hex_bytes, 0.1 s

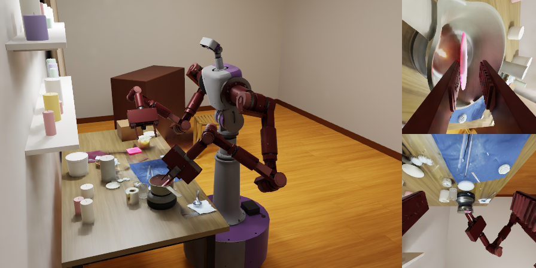R -296 680 1834, 25 70 -67, 94 0 35, 92. L -155 746 1441, -62 76 21, -72 -65 23, 20. Base. Head 0 57. Camera 873, 0 34 94, 100 0 0

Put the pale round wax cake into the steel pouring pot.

8008008008008008000018127FF7C980280B802C9C800800800800800
